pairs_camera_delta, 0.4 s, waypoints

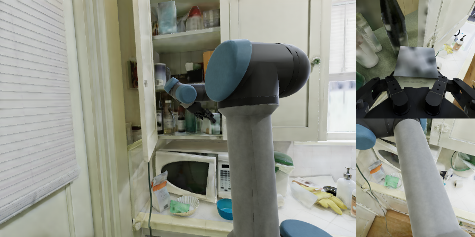R 167 11 920, 70 59 40, 45 6 -89, 64. Camera 554, -3 -100 -9

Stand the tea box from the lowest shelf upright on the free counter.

position x=-3 y=-18 z=-25 rotation rx=+0.4 ry=-0.1 rz=-0.1 grip=-40
